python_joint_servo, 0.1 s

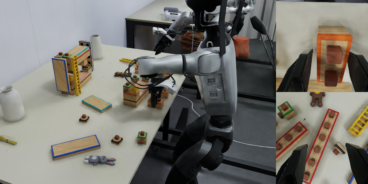R joints -83 -104 79 -5 90 37 18, 303 -269 130, 58 24 -78, 38 -93 -1, 47. L joints -97 44 -99 -20 11 -3 -65, 201 40 17, 0 0 -100, -1 100 0, 42. Camera -87 1000 638, 31 -81 -49, -93 -36 0
right.servo_j([-1.445, -1.819, 1.379, -0.080, 1.577, 0.651, 0.316])
right.gripper.move(0.047)
left.servo_j([-1.688, 0.762, -1.726, -0.348, 0.185, -0.044, -1.129])
left.gripper.move(0.042)

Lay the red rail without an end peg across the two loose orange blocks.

left.servo_j([-1.754, 0.804, -1.676, -0.405, 0.101, -0.049, -1.189])
left.gripper.move(0.041)
